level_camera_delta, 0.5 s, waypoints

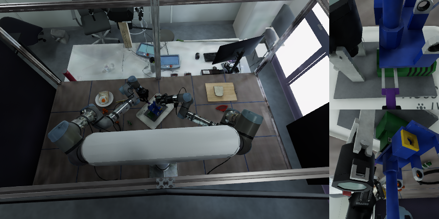R -63 1393 734, -86 49 13, -15 1 -99, 35. L -190 1541 810, 38 88 -30, -62 0 -78, 13. Camera 1651, 0 91 42, 100 0 0

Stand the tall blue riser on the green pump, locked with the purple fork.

R500500500500499500501 L503502495499500499487
